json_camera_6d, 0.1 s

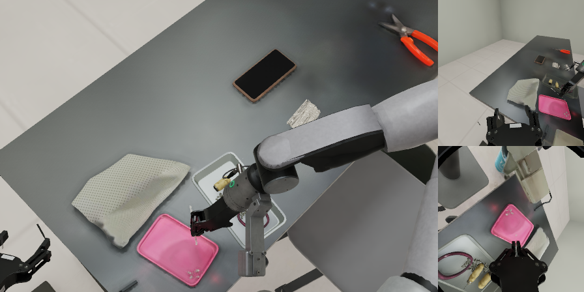R -45 171 923, -54 52 66, -82 -16 -55, 3. L -330 163 773, 18 -51 84, 98 18 -10, 69. Camera 965, 0 -44 -90
{"right": {"position": [-0.045, 0.171, 0.923], "rotation": [0.180, 0.841, -0.509, -0.821, -0.157, -0.550], "gripper": 0.003}, "left": {"position": [-0.330, 0.163, 0.773], "rotation": [0.101, -0.840, -0.532, 0.979, 0.179, -0.097], "gripper": 0.069}}

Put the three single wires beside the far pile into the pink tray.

{"right": {"position": [-0.064, 0.192, 0.924], "rotation": [0.214, 0.841, -0.498, -0.811, -0.131, -0.571], "gripper": 0.000}, "left": {"position": [-0.330, 0.163, 0.773], "rotation": [0.100, -0.840, -0.533, 0.979, 0.178, -0.096], "gripper": 0.070}}
